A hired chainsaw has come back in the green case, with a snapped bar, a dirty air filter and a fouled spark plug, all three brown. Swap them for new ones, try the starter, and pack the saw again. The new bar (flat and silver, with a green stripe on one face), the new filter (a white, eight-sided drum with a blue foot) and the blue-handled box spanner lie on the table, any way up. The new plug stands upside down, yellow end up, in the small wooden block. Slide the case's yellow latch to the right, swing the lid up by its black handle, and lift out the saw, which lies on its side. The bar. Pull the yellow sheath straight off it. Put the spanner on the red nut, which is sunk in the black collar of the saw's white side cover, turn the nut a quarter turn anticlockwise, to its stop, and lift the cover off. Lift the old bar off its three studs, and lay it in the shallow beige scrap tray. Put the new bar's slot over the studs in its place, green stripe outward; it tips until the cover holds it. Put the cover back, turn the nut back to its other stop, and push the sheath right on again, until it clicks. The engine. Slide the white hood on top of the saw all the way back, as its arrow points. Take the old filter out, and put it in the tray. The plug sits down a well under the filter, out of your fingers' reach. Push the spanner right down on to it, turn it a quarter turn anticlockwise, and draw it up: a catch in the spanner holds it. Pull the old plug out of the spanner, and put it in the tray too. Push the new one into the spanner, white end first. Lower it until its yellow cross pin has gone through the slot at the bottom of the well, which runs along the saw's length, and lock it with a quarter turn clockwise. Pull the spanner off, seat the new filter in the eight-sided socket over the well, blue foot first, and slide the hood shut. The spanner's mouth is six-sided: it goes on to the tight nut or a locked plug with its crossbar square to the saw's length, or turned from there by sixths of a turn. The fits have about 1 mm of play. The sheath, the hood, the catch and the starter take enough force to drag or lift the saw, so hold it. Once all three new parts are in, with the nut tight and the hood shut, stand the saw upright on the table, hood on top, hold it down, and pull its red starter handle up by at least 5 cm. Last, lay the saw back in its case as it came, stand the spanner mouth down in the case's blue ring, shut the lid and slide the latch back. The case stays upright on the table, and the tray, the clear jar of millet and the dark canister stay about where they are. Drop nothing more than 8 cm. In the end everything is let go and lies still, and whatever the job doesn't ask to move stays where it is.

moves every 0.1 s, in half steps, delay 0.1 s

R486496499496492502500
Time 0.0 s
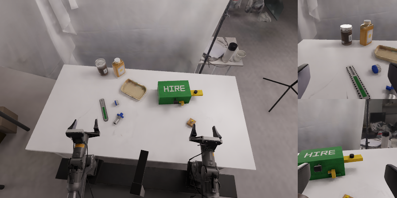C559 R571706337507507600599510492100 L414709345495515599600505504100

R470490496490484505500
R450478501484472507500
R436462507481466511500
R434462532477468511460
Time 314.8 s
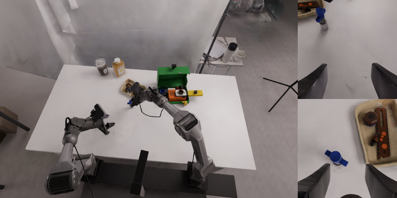C559 R475732394456582537566502575046 L444721351555571543562500421055

R473504489
R475504491
R482502495
R486508497
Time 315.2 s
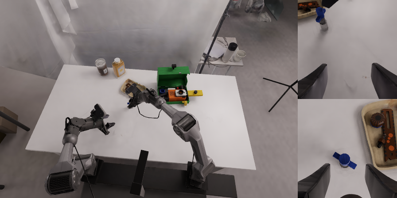C559 R472733392456582536565502576046 L444721351555571543562500421055

R488514499
R488518499504496498500
R490516499
R492514496
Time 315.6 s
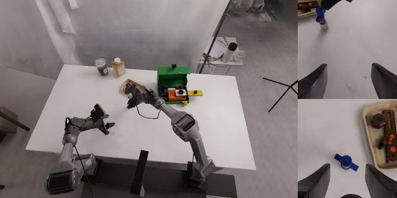C559 R471734392456582537566502576046 L444721351555571543562500421055

R494510496
R494508496
R494508496
R494508496
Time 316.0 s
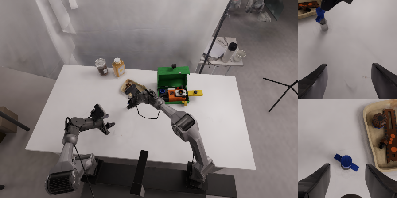C559 R471734392456582537565501576046 L444721351555571543562500421055

R496508496
R498506498
R500504498
hold
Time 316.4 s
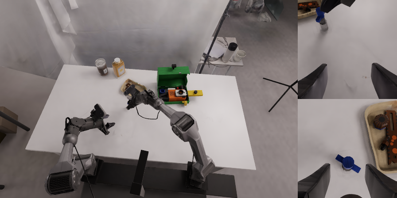C559 R470735392456582537564500576046 L444721351555571543562500421055

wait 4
R492516506
R483532515498502502500
R479540519
R475534521
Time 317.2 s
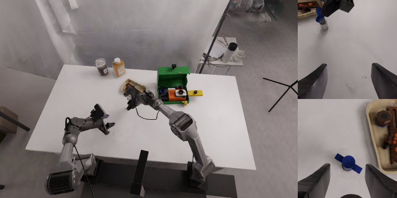C559 R469741393457583536564500576046 L444721351555571543562500421055

R481512517
R487496513
R490486509
R492484506
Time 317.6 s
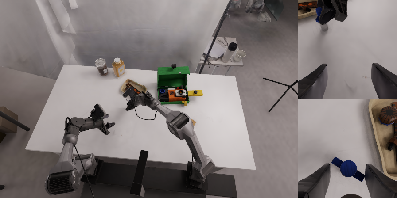C559 R468744394457583536564500576046 L444721351555571543562500421055

R492486506
R492488506
R494490504502502504460
R496494502500502502460
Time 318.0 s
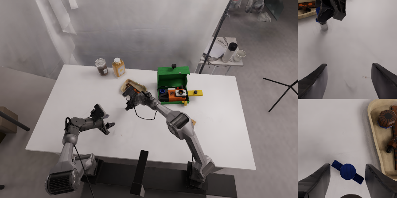C559 R467743395456582537564500576031 L444721351555571543562500421055

R498498500500500502470
R500498500500500500482
R500498500500500500482
R500498500500500500482
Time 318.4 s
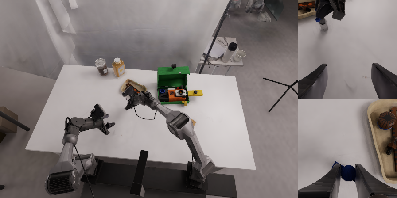C559 R467743395456582537565500576019 L444721351555571543562500421055

R506464502500502500490
R512426505
R537426520500510500490
R560434535502516500490
R570454542502520500490
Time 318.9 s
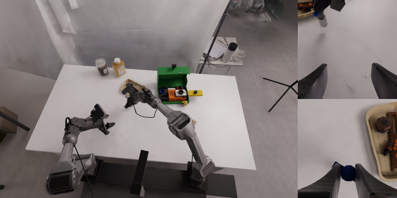C559 R468735396456582537566502575019 L444721351555571543562500421055

R581470548500522498490
R585476545500522498490
R586480541500522498490
R590482539500522498490
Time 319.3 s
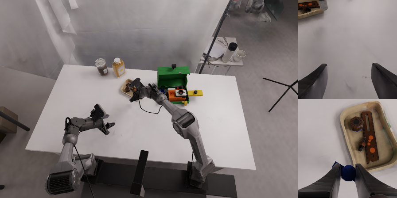C559 R479731403460582542574502567019 L444721351555571543562500421055

R594484537500524498490
R592484535500524498490
R594484533500524498490
R596482531502524498490
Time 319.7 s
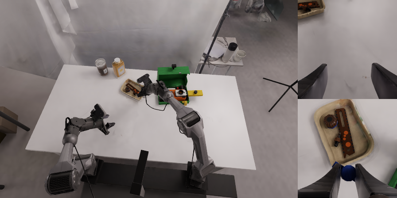C559 R492729409466582546582502557019 L444721351555571543562500421055

R596482527502522498490
R595482525502522498490
R597482525502524498490
R595482525502524498490
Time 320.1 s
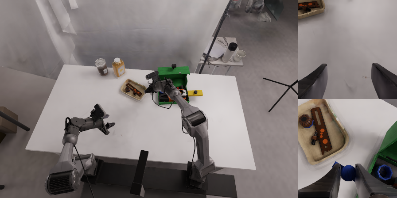C559 R505727414472582550588502547019 L444721351555571543562500421055

R591486521502522498490
R583488515502520498490
R573492512502516498490
R559492509502514498490
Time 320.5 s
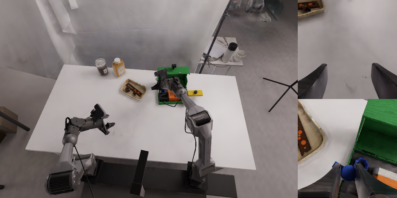C559 R519725417479582553594502535019 L444721351555571543562500421055

R542502508502510498490
R528510504502506498490
R520516503
R518516501
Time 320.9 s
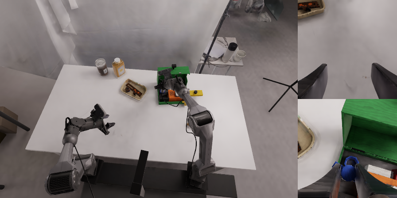C559 R523726418481582554595502532019 L444721351555571543562500421055

R518512501
R516514501
R514516501
R514520501
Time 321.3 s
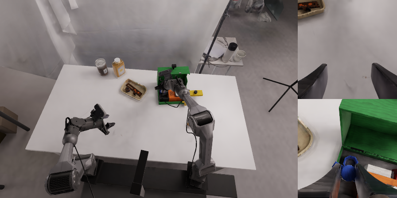C559 R523728418481582554595502531019 L444721351555571543562500421055

R514520501
R514518499
R514514499
R514512499
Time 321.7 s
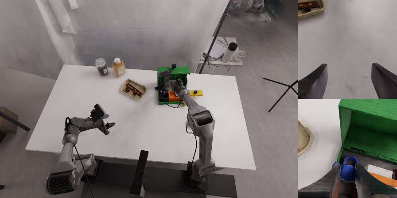C559 R523729418481581555595502531019 L444721351555571543562500421055

R514510499
R514510499
R512508499
R508504502
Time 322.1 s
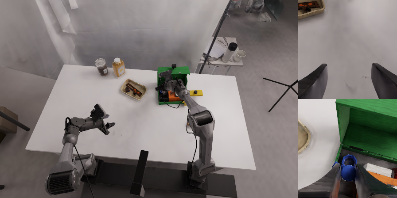C559 R525730418481582555595501531019 L444721351555571543562500421055

R504502502
hold
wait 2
R495504514
R489508527
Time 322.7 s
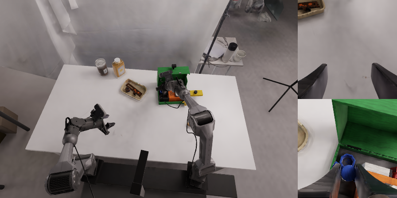C559 R525731419482582554595501531019 L444721351555571543562500421055

R486506535502498498490
R486502535
R489496523
R493494510
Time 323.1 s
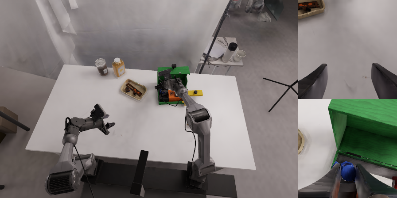C559 R524733424482582555595500531019 L444721351555571543562500421055

R494492502
R494490500
R494496500
R494502500
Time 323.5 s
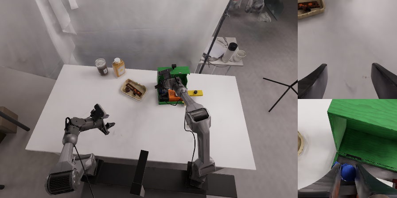C559 R524733425482582555595500531019 L444721351555571543562500421055

R494508500
R494514500
R494516500
R496518498
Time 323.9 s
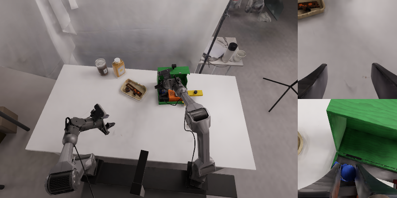C559 R524734425483582555595500531019 L444721351555571543562500421055

R496516498
R496516498
R496518498
R496518496
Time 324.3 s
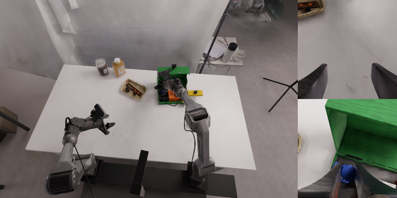C559 R523736425482581555595500531019 L444721351555571543562500421055

R496518494
R496512496
R496506496
R496504496
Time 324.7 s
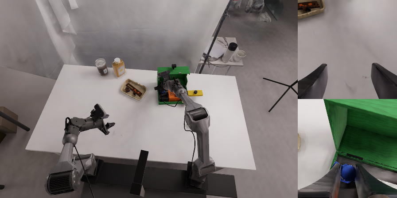C559 R523738425482582555595500531019 L444721351555571543562500421055

R496504496
R496504496
R498504496
hold
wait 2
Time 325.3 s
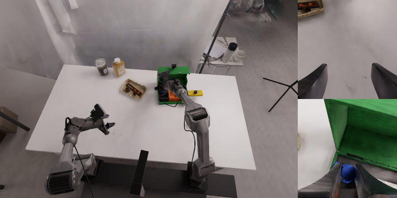C559 R523738425482581555595500531019 L444721351555571543562500421055

hold
R500512500
R500522500
R500520500
R500516500
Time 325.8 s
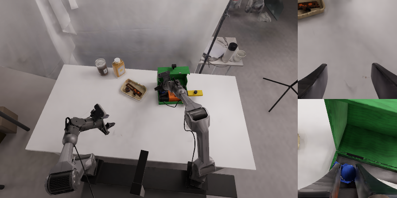C559 R523740425482581555595499531019 L444721351555571543562500421055

R500508500
R500506500
R500506498
R500504500
R500504500500500500527
R502504500500500498527
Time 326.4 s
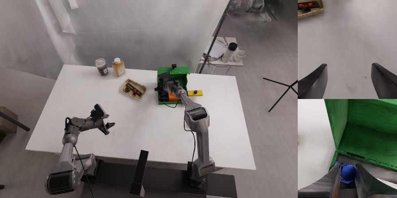C559 R523741425482581555595499531022 L444721351555571543562500421055

R500502500500500500521
hold
hold
hold
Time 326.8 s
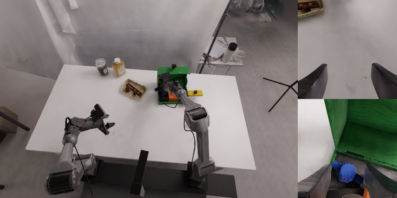C559 R524741425483582555595499532045 L444721351555571543562500421055

hold
R505476484
R508454468
R513420449508500506500
R515390441517498511500
R513390451529500516500
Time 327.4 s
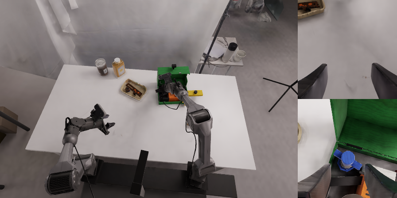C559 R525736419482581555595499532045 L444721351555571543562500421055

R508398469539500522500
R514414495545506522511
R523422513547510519511
R532428532547516515505
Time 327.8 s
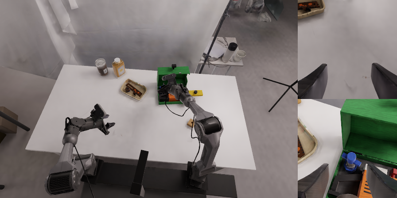C559 R526722413474567570595504531052 L444721351555571543562500421055

R541430546547518511500
R547436560547522509500
R552444565544526506500
R541464552530520504500
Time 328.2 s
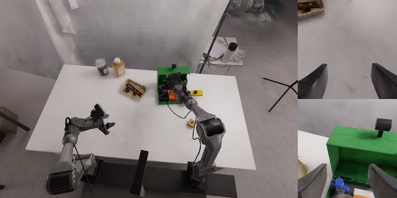C559 R532711422479542588598503522055 L444721351555571543562500421055

R537484548522518501500
R531488548518514501500
R529484551520514499500
R528484545518514499500
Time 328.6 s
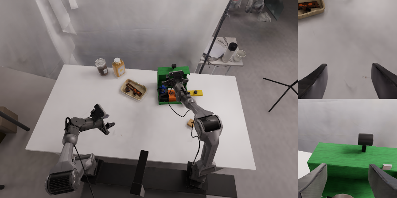C559 R536711428485535593599502515055 L444721351555571543562500421055

R524484537516512499500
R520484527512508499500
R517484523510506499500
R515484523508506500500
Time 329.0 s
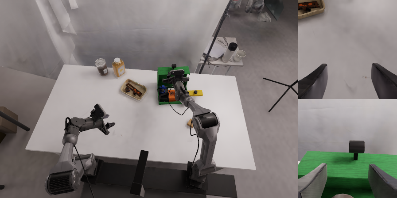C559 R539711433491529595600501509055 L444721351555571543562500421055

R513486523508506500500
R515486523508506500500
R515488523508506500500
R515488519508506500500
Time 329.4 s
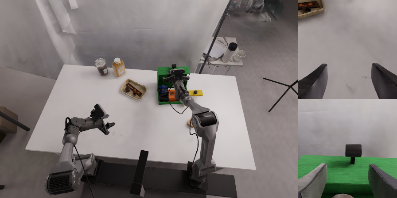C559 R540712436493527596600501507055 L444721351555571543562500421055

R513486515506504500500
R509486512506504500500
R509484510
R508484508
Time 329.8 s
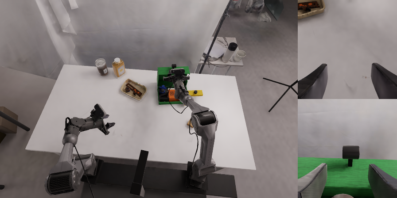C559 R541712437494526596600500506055 L444721351555571543562500421055

R506486506
R506488506
R504492504
R502496502
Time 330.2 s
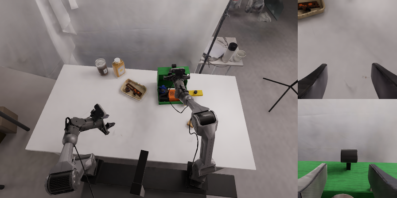C559 R541710437495524597600500505055 L444721351555571543562500421055

hold
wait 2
R499504518
R498508534
R497512546
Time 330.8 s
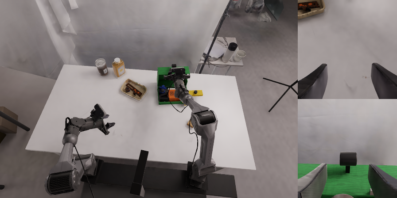C559 R541710439495523597600500505055 L444721351555571543562500421055

R495516550
R495518546
R496516540
R497512524
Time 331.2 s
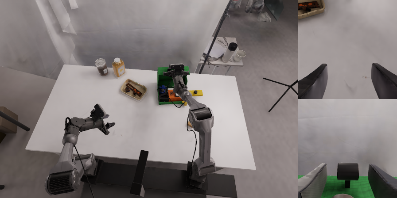C559 R541711448496522597600500504055 L444721351555571543562500421055

R497508510
R496506500
R496504498
R496504498
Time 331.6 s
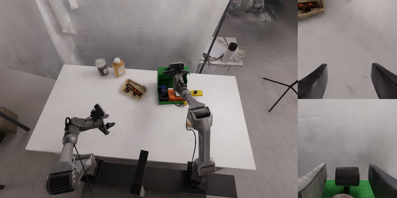C559 R541712450496523597600500504055 L444721351555571543562500421055

R496504498
R496504498498498502460
R498502498498498502460
R498500500498498500460
R498500500500500500473
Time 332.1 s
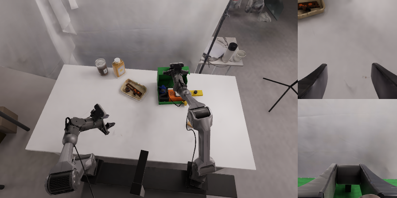C559 R541713450495524597600501505028 L444721351555571543562500421055

R498500500500500500473
R500500500500500500473
R499488474496498500490
R497478448494498500490
R498482424490498499490
